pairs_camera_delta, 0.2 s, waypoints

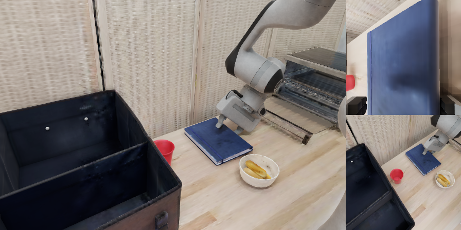R 191 53 942, -57 81 12, 68 38 63, 77. Camera 556, 2 -87 -50

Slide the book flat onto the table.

position x=-2 y=-1 z=-2 rotation rx=-0.2 ry=-0.4 rz=+0.2 grip=-1
